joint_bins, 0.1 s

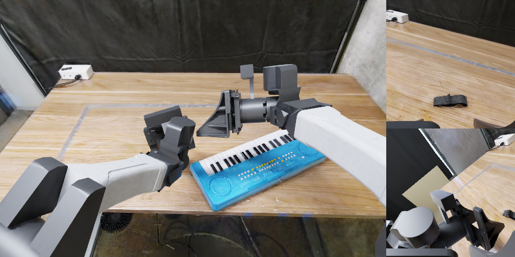R joints 14 107 87 -12 -64 7, 399 5 227, 16 96 -22, 78 -26 -57, 60. L joints -27 109 64 16 -38 -26, 482 104 92, 90 23 -37, 30 -95 12, 74. Camera 29 25 621, 69 2 -72, 1 -100 -1

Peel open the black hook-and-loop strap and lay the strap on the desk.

128 128 128 128 128 128 206 128 128 128 128 128 128 254
